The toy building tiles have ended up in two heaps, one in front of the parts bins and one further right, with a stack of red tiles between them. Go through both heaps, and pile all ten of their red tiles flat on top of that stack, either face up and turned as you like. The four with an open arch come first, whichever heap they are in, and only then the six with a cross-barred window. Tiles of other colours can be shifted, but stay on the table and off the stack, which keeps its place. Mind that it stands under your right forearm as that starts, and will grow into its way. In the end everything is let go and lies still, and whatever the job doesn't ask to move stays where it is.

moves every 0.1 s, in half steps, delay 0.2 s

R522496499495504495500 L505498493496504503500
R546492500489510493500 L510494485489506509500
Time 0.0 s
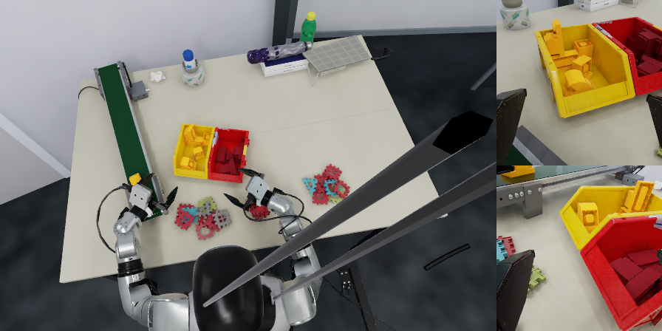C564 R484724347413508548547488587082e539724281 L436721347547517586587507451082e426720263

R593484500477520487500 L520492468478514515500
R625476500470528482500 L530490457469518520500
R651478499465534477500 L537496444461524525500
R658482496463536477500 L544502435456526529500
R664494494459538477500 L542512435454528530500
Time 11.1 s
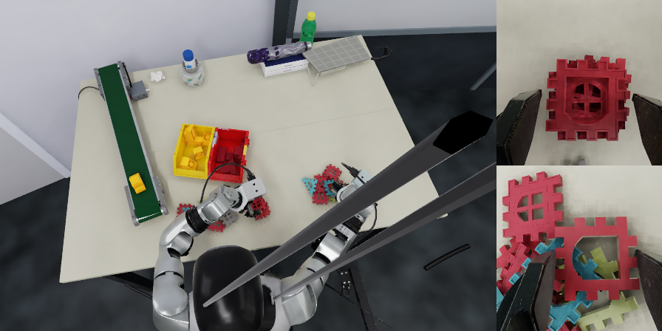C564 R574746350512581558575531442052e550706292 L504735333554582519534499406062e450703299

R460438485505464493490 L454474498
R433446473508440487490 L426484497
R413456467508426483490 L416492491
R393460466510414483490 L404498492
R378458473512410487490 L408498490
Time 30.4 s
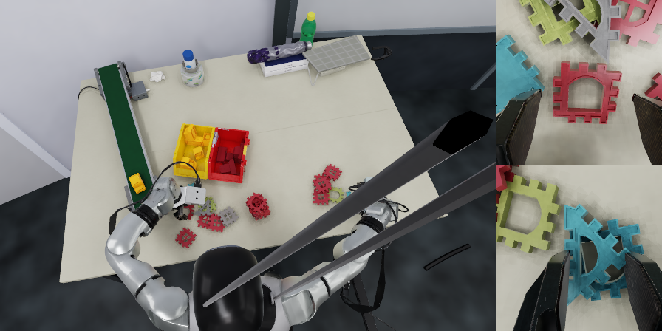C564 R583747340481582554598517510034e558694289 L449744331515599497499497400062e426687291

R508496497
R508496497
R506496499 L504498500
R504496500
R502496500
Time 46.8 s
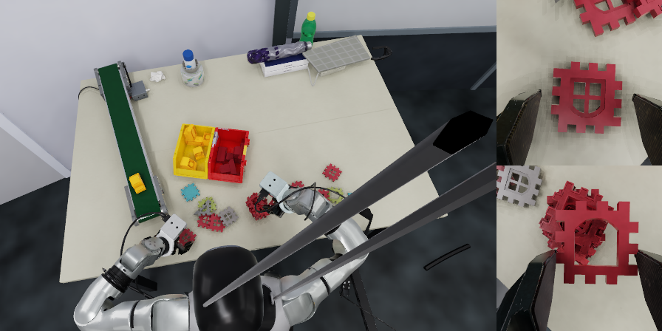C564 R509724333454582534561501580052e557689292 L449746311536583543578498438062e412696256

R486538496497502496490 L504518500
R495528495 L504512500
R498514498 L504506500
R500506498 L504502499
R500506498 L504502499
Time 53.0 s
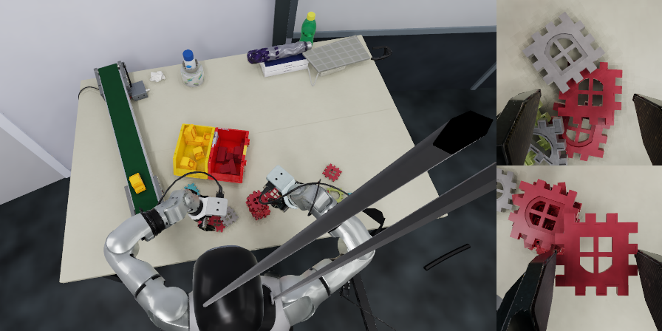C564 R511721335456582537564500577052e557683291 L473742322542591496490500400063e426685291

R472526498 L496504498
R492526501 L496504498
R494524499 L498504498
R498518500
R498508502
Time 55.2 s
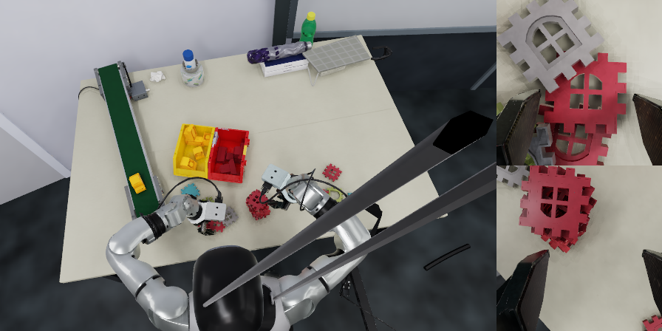C564 R521724337460589521545499589062e556680293 L472748321543590495490499400063e426689290

R648568527489450460500
R648568525489452460500
R619562519490462467500
R595556510493472473500
R560544504496486483500
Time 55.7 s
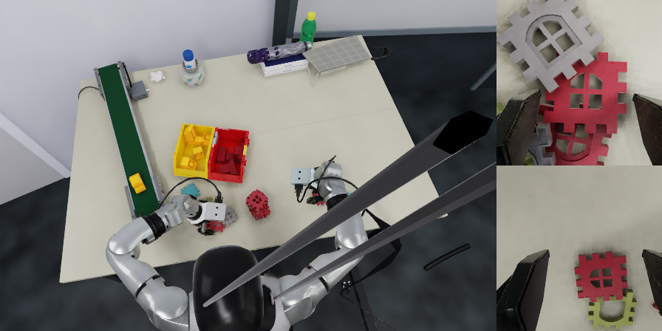C564 R548739343480598502509500600062e554684294 L472748321543590495490499400063e426689290

R536536501499496492500
R520528499
R514524500
R512514500
R512506500
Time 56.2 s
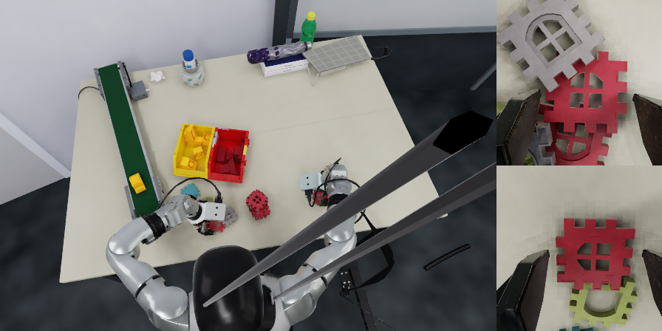C564 R554748343485599499502501600062e551690298 L472748321543590495490500400063e426689290

R512500500
R510500497
R510500497
R510498497
R510498499
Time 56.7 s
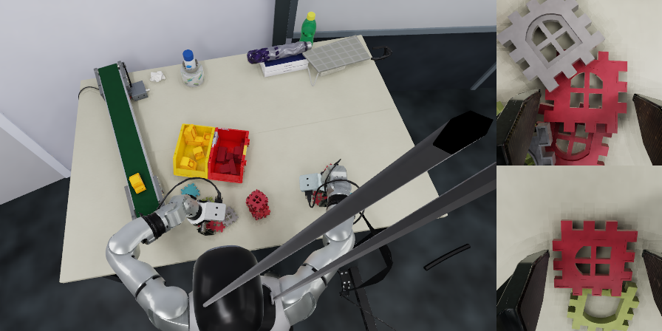C564 R555748343485599499502501600062e550691298 L472748321543590495490500400063e426689290

R508498501
R506498501
hold
hold
hold
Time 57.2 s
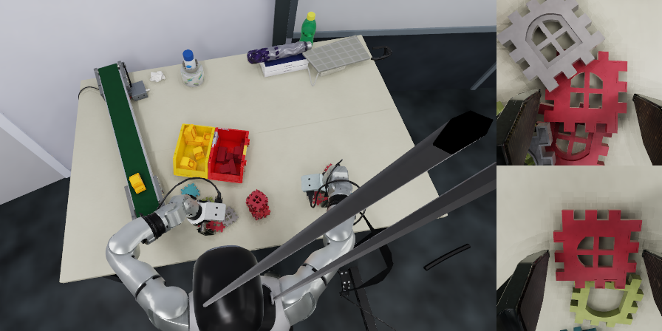C564 R556748343487599499504501600062e550691298 L472748321543590495490500400063e426689290

L500498502500500500465
L498498502500500500465
L488488486500500500477
L480480469500500500477
L500440482499500494477
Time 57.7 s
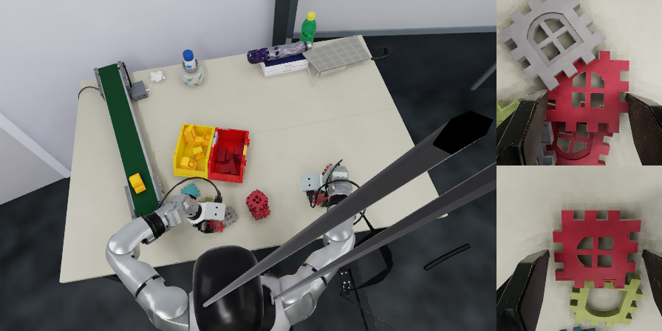C564 R556748343487599500504501600062e550691298 L471748321543590496491500400052e426688290

L534406502498502488490
L568386537494500481490
L582388553491498477490
L589408558491494477490
L582424555495492479490
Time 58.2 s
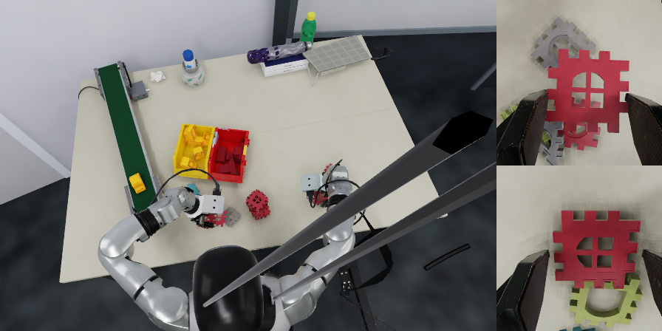C564 R556748343487599500504501600062e550691298 L478730324550587495490500401052e427682291

L566456535496494487490
L550478522497496494490
L525492509
L514494504
L504492502
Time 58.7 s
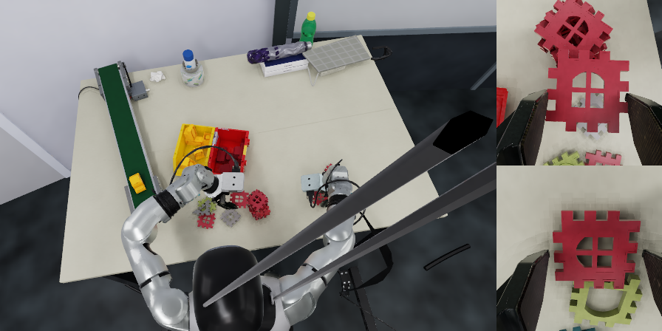C564 R556748343487599500504501600062e550691298 L492722332557582494493497400052e437680299

L504492502
L504494500
L506494501
L504496499
L502496500
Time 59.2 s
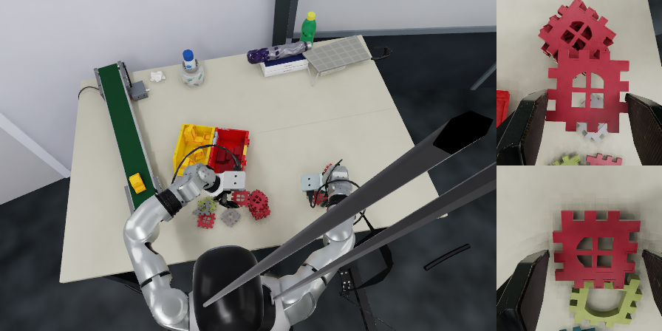C564 R556748343487599500504501600062e550691298 L492721332557582494494497400052e438679299

hold
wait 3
L520504502
L542508505
L557516509502498500490
L559522511
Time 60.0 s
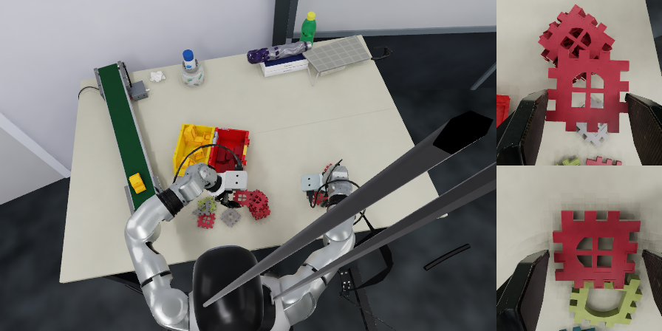C564 R556748343487599500504501600062e550691298 L496721332557582493492497400052e441680300

L539526509
L519528506
L501520506
L500514502
L500508502
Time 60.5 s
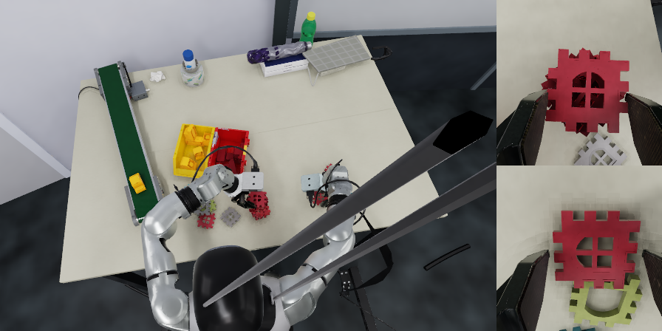C564 R556748343487599500504501600062e550691298 L504725333558582494494497400052e447682302

L500508500
L498506500
L498506500
L498506500
hold
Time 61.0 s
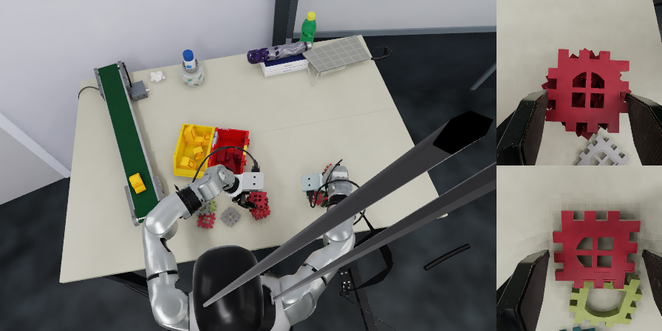C564 R556748343487599500504501600062e550691298 L504726333558582495494498400052e448683303

hold
hold
hold
R498500500500500500466 L500500498502500500514
R496500500500500500466 L500498500502500500512
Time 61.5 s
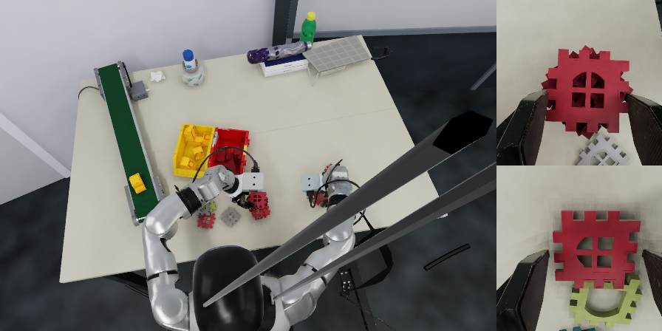C564 R556748343487599500504501600062e551690298 L504726333557582495494498400052e448683302

R494482497500500500477 L494480497500500500509
R494460497500502500477 L486462496500496500500
R461436489500504504477 L461462489502470496500
R422426480499504508490 L444474481503444492500
R389420472499506512490 L429496473506426487500
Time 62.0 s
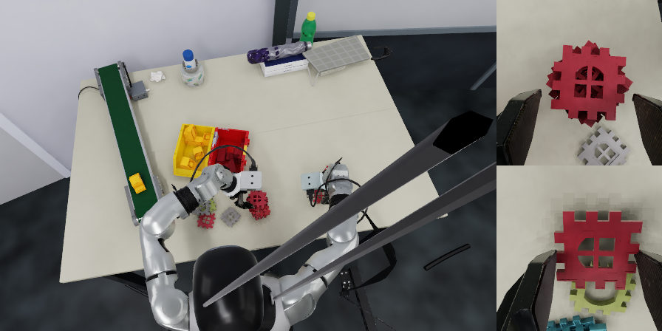C564 R555742343487599501503500600052e552686296 L500722334557582500500500400062e443683300

R373418468498506516490 L430508467508426483500
R369418465496508516490 L435516470515428476500
R369418465496508516490 L446518477524430469500
R365438471497508512490 L454524482526430469500e449588411
R358458474497506510490 L455522488524428471500e467582411
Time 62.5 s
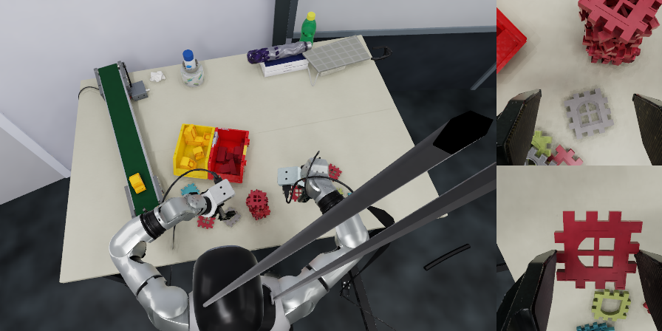C564 R530724337479598501508501600052e552677295 L482729329555574539556502417062e426693288

R381488481497506506490e440486541 L453522492510424487500
R408504490500506502490e445496533 L442526495496420500500
R448520495 L449532488485432504500
R470524498 L452540482483442504500
R490518503 L460534481490468503500
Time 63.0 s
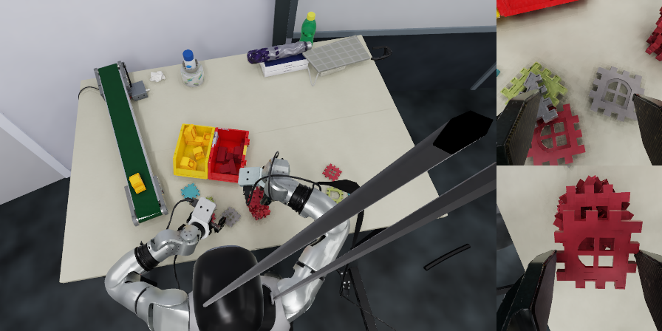C564 R505721333476597498508504600052e543674302 L470737327528568568592500462062e421707274

R490518503 L466530482494488499500
R490510503 L477516487
R490504501 L495502495
R492498501 L506498497
R492498501 L505500495
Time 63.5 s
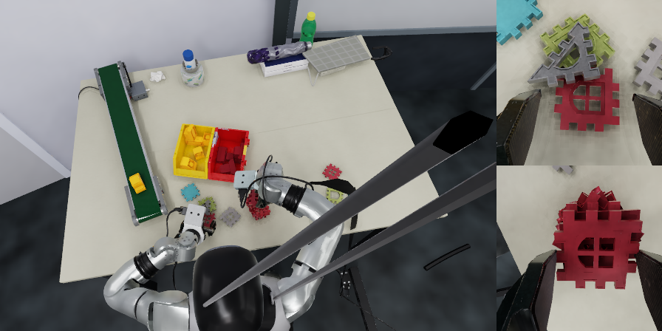C564 R505724333477597499511504599052e541676304 L463742324517572568597499476062e420709270

R494498501 L505500495
R494498501 L503502494
R494498501 L500502496
hold
hold
